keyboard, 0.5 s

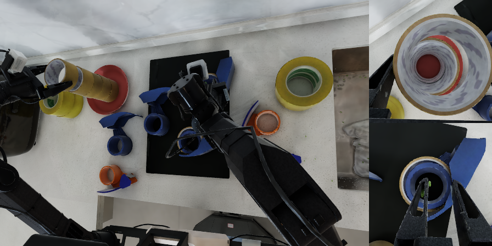R -144 598 180, -11 73 68, 99 0 16, 25. L -580 479 217, 45 73 51, 79 -6 -62, 92. Camera 719, -34 93 11, 94 34 0

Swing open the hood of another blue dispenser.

R> d42 f19 w22 k7 e23 j1 L> a6 f6 w4 q2 x41
